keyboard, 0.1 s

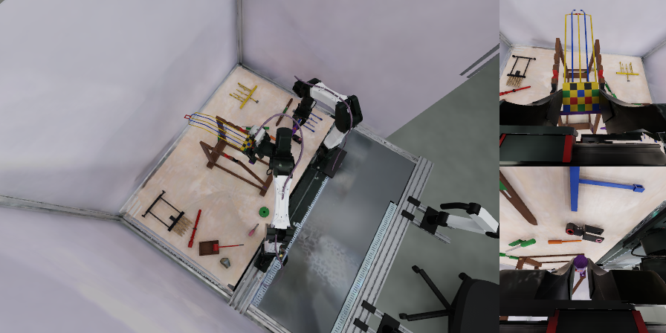R 264 1192 583, -10 95 -30, 88 -6 -48, 24. L 0 940 373, -80 35 49, 50 -5 86, 72. Camera 1298, 1 96 28, 100 -1 0

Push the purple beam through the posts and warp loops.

R> x24 L> x41
